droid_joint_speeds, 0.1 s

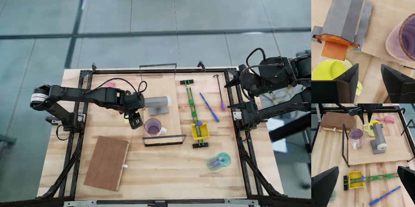R joints 0 58 96 -83 1 0, 4 -263 393, 2 72 -69, 100 -2 0, 81. L joints 1 91 72 -52 -7 -19, 29 111 161, 14 -33 -93, -93 -37 -1, 32. Camera -304 5 1036, 40 1 -92, -1 -100 -2

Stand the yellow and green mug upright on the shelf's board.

[0.00, 0.00, 0.00, 0.00, 0.00, 0.00, 0.00, 0.16, -0.57, -0.81, 0.47, 0.04, 0.24, 0.60]
